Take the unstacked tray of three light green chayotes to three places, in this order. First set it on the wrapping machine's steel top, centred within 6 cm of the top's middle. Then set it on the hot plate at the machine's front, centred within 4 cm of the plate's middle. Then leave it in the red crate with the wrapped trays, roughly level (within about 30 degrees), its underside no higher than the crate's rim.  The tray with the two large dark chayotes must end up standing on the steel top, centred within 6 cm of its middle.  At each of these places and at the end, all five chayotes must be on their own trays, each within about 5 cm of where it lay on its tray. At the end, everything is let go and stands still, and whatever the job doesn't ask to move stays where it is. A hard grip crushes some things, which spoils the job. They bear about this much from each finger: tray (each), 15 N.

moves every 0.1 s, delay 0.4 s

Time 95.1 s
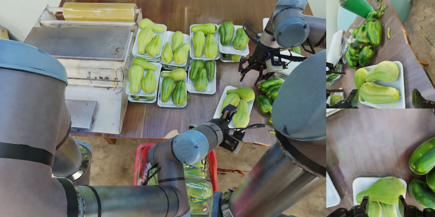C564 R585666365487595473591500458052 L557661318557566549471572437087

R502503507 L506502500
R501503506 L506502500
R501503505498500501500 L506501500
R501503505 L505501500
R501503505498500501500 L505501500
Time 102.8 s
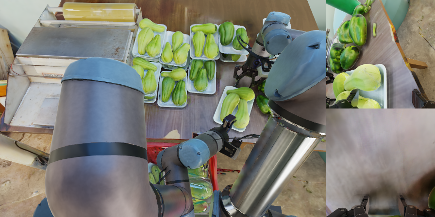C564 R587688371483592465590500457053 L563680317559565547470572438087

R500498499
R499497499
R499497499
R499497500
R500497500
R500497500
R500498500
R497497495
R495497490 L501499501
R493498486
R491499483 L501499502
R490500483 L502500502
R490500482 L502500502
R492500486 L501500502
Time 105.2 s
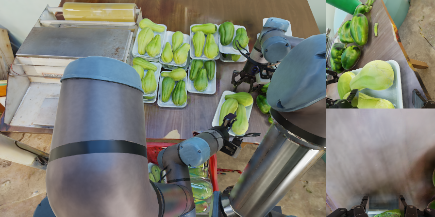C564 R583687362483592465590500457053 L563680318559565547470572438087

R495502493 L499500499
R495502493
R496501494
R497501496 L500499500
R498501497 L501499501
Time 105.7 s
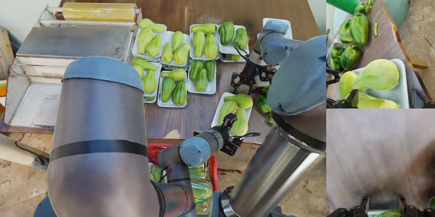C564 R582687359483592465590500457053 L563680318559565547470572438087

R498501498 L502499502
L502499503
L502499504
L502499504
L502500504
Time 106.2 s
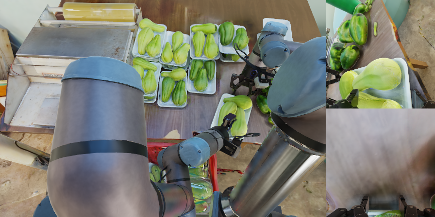C564 R581687358483592465590500457053 L563680318559565547470572438087

L502500505
L503500505
L503500506
L503500506
L502500506
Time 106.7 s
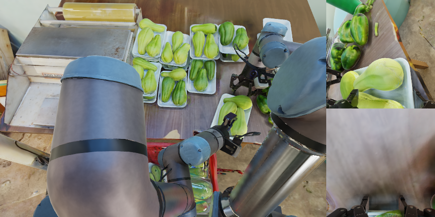C564 R581687358483592465590500457053 L563680319559565547470572438088

L502499505
L501499504
L501499504
L501499503
L501499503
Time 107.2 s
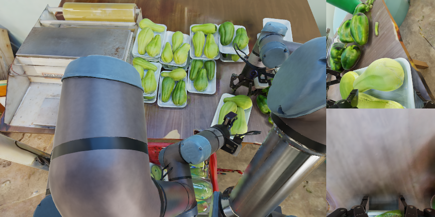C564 R581687358483592466590500457053 L564680320559566547470572438088

L501499503
L501499503
L501499503
L500499502
hold
R499497498496500501500 L500498502499500501500
R499494498494500502500 L500497502498500501500
R497489497489500505500 L499495502496500502500
R496486496485500507500 L499492501494499502500
R493483493482500508500 L496490499494499503500
R491482491481500509500 L493489497494499503500
R489483490482500509500 L491488496494500502500
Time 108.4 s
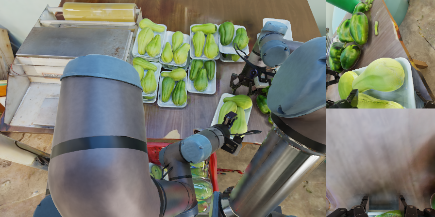C564 R581686358482591463590500457053 L564680320558567546469571437088

R487484489484500508500 L489488495496500502500
R485486488486500507500 L486488494497500501500
R484487487487500506500 L485487493
R483488487488500506500 L484487492498499500500
R482488486490500505500 L484486491
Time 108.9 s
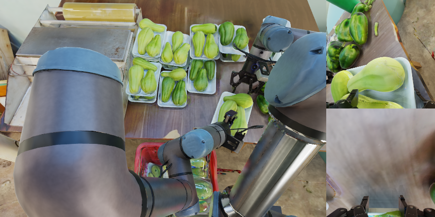C564 R578681356475581448590500457053 L562678319556571542467566432088

R482489486492500504500 L484485491
R482489486493500503500 L484485491500500500500
R482489486494500503500 L484484491
R484490488496500502500 L486485492
R484489488497500501500 L486485492502500499500
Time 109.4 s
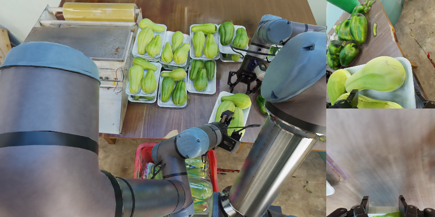C564 R574677352471574439590500457053 L558675317556572541467564431088

R484489488 L486484492
R485489488 L486484492503500498500
R485490489 L487484492503500498500
R486490490 L488485493503500498500
R488491490 L489485493503500498500
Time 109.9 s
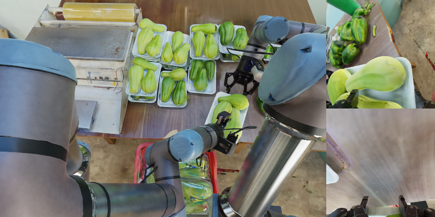C564 R568674348469569435590500457053 L553670313556572541467565431088

R489492491 L490487494
R483486488 L484478490505500498500
R477479484 L478470486507500497500
R480481486 L481473488506499497500
R485485490 L485480492505499498500
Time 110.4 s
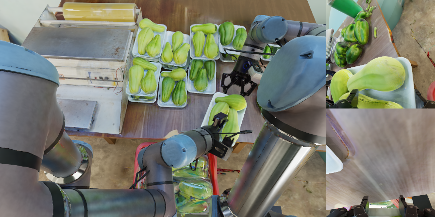C564 R564671345469569435590499457053 L549666311557570543468567433088

R491491494 L491488496503499499500
R496496497 L496493498
R498498498 L498496500
L499498500
hold
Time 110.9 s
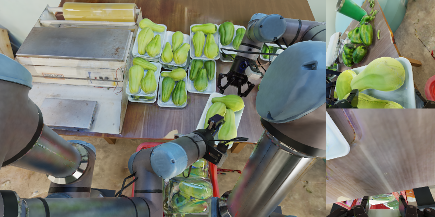C564 R559667342469569435590499457053 L544659308559566547470571437088

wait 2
R491490506501503500500 L488490508500502500500
R482481512501505500500 L476480516500505500500
R471469519501509500500 L460469526501508501500
R462459525500511500500 L448459533501510501500
R456453528500513500500 L440454538501511502500
R452450530500514500500 L435450540502511502500
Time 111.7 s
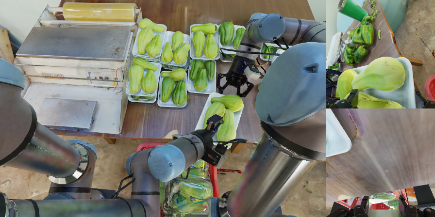C564 R557665342468569435590500456053 L542657308559566547469572438088

R462461523500511500500 L449461531501509501500
R461460523500512500500 L448460531502509501500
R461459524500512500500 L448458532502510501500
R456454526500513500500 L443454536502511502500
R453451528500514500500 L438450540502511502500
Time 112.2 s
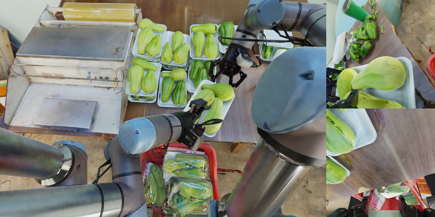C564 R546654348462570439584500446053 L528647317562567542462572441088

R463461522500511500500 L451460531501509501500
R471470517500508500500 L461468525501507500500
R478478513500506500500 L472476518501505500500
R483483511500505500500 L477482515501504500500
R485486510500505500500 L480484513501504500500
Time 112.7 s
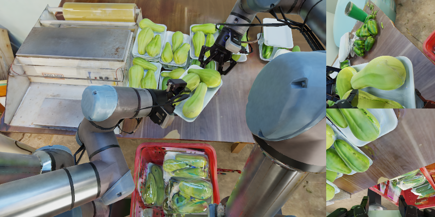C564 R534642356454569445577499436053 L511634327564568536455571447088

R485487509500504500500 L481485513501503500500
R486488509500504500500 L482486513501503500500
R486488509500504500500 L482486513501503500500
R487490508500504500500 L483487512501503500500
R486492508500504500500 L483489512501503500500
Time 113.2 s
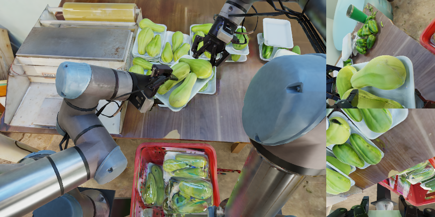C564 R527635359450569448572499431053 L502627333566568533452572450088

R486493509500504500500 L482490513501504501500
R485494509500504500500 L481491513501504501500
R484495510500504500500 L481492514501504501500
R484495510500505500500 L480493514501504500500
R484496510500505500500 L480493514501504500500
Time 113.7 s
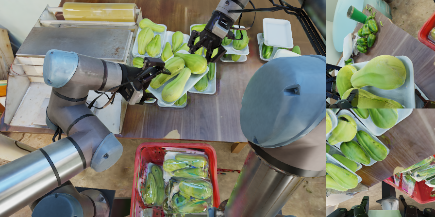C564 R522631362448570450569500427053 L496624337567567531450572452088

R484496510500505500500 L480493514500504500500
R485496509500504500500 L482494513500503500500
R485497509500504500500 L482495514500503500500
R485498509500504500500 L481496514501503500500
R484500510500504500500 L481497514501504500500
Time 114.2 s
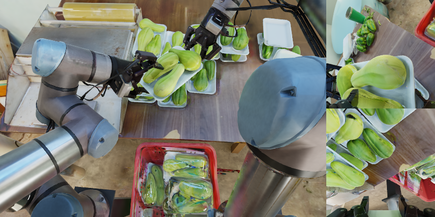C564 R518629364446570453565500424053 L490622340568568529447572455088

R484501510500505500500 L480498515501504500500
R483501510500505500500 L480499515501504501500
R483501510500505500500 L480499515501504501500
R483501510500505501500 L480499515501504501500
R484501509500504501500 L481499514501504500500
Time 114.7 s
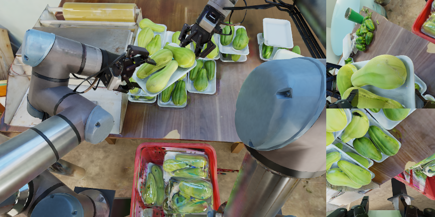C564 R513628367444570455562500422053 L485621344568568526446572457088

R484502509500504501500 L481499514501504500500
R484502509500504500500 L481499514501504500500
R484502509500504500500 L480499514501504500500
R483502509500505500500 L480500515501504500500
R483502510500505500500 L480500515501504500500
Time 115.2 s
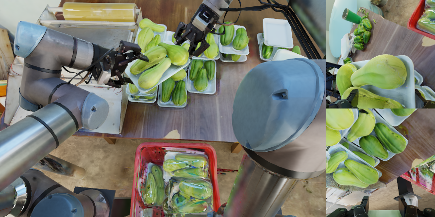C564 R508628369442570458558500419053 L479621348569568524443572459088

R483502510500505500500 L480500515501504500500
R483503510500505500500 L480500515501504500500
R484503509500504500500 L481500514501503500500
R484503509500504500500 L481500514501503500500
R484503509500504500500 L481500514501503500500
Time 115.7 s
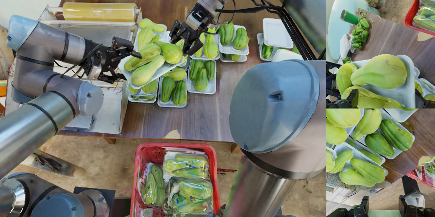C564 R503629372440570462554500416053 L472622352570568522441572463088

R483503509500505500500 L480500514501504500500
R483503509500505500500 L480500515501504500500
R483503509499505500500 L480500515501504500500
R483503509499505500500 L480499515501504500500
R482503509499505500500 L480499515501504500500
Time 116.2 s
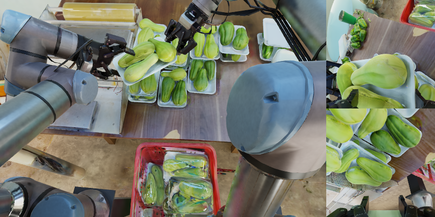C564 R498629374438570464550500413053 L466622356570568520440572465088

R483502509500504500500 L481499514501504500500
R483502509500504500500 L481500514501504500500
R483502509500504500500 L481500514501504500500
R483502509500504500500 L480500515501504500500
R482502509500505500500 L480500515501504500500
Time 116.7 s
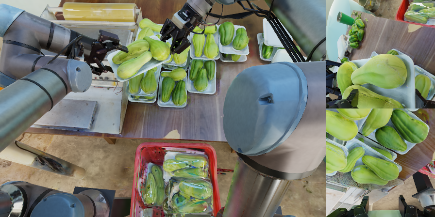C564 R493630377436570467546500411053 L461622360571568518438572468088

R482502510500505501500 L480500515501504500500
R482502510500505501500 L480500515501504500500
R482503509500505501500 L480500515500504500500
R483503509500504500500 L481500514500503500500
R483503509500504500500 L481500514500503500500
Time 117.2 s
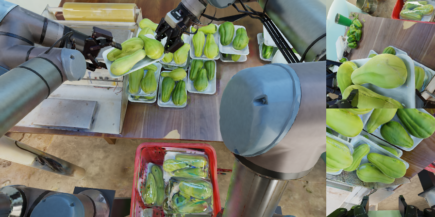C564 R487630379435570470541500409053 L454623364571569515437572472088

R483503509500504500500 L481500515501503500500
R483502509500504500500 L480500515501504500500
R482502509500505500500 L480500515501504500500
R482502509500505500500 L480500515501504500500
R482502510500505500500 L480500515501504500500
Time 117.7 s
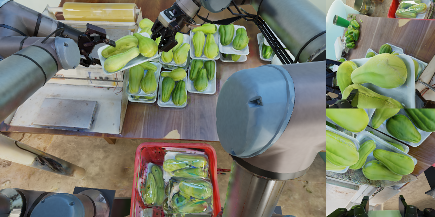C564 R483630381433570473537500407053 L449623368571569513436572474088

R482502509500505500500 L480500515501504500500
R483503509500504500500 L481500515501504500500
R483503509500504500500 L481500515501504500500
R482503509500504500500 L481500515501504500500
R482502509500505500500 L481500515501504500500
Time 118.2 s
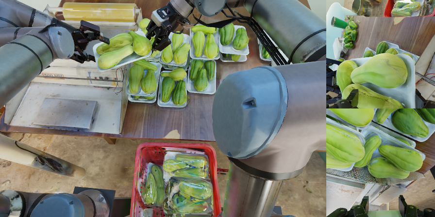C564 R477631384432570477532500405053 L442624373572569510434572477088

R482502509500505500500 L480500515501504500500
R481502510500505500500 L480500515501504500500
R481502510500505500500 L480500515501503500500
R481502510500505500500 L480500515501503500500
R482502509500504500500 L481500515501503500500
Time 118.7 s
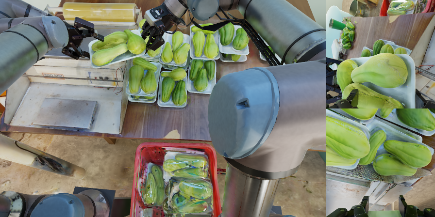C564 R472631386431570480528500404053 L437624376572569508433572480088

R482502509500504501500 L481500515501504500500
R482502509500504501500 L481500515501504500500
R481502509500504501500 L481500515501504500500
R481502509500505500500 L480500515501504500500
R481502509500505500500 L480501515501504500500
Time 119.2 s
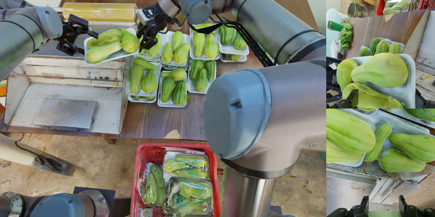C564 R466632389430570484523500403053 L431624381572569506432572484088

R481502510500505500500 L480501515501504500500
R481502510500505500500 L480501515501504499500
R482502509500504500500 L481500515501503499500
R482502509500504500500 L481500515501503499500
R482502509500504500500 L481500515501504500500
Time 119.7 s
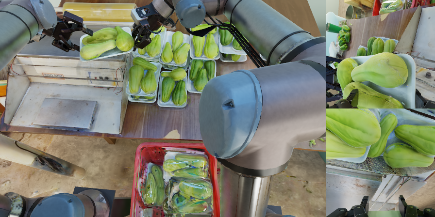C564 R461632391429570487518500402053 L425625385572570504431572487088

R481502509500505500500 L481500515501504500500
R481502510500505500500 L480501515501504500500
R480502510501505500500 L480501515501504500500
R480502510501505500500 L480501515501504500500
R480502510501505500500 L480501516501504500500
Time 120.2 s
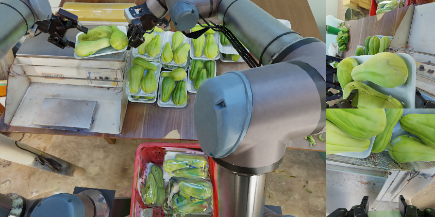C564 R456632393429570490514500401053 L420625389572569502431572490088

R482502509500504500500 L481501515501504500500
R482502509500504500500 L481501515501504500500
R482502509500504500500 L481501514501504500500
R481502509500505500500 L481501515501504500500
R481503509500505500500 L480501515501503499500
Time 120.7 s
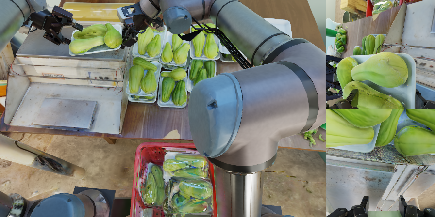C564 R449633396428570494508500400053 L413625394572570499431572494088

R480503510500505500500 L480501515501503499500
R480503510500505500500 L480501515501504499500
R480502510500505500500 L480501515501504500500
R481502509500504500500 L481501514501504500500
R481502509500504500500 L481501515501504500500
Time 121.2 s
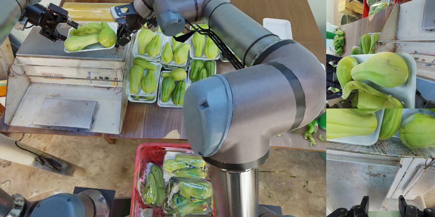C564 R445633398428570497504500400053 L408626398572570497430572497088

R481502509500504500500 L481501515501504500500
R481502510501505500500 L480501515501504500500
R480503510501505500500 L480501515501504500500
R480503510501505500500 L480501515501504500500
R480503510500505500500 L480501515501504500500
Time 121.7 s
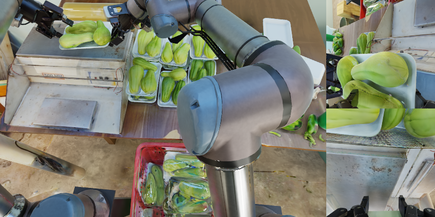C564 R438633401428570500499499400053 L402626402572569495430572501088

R480503510500505500500 L480501515501504500500
R481502509500504500500 L481501514500503499500
R481504509500504500500 L481503514500503499500
R481505509500504500500 L481505514500503499500
R481507509500505500500 L481506514501503500500
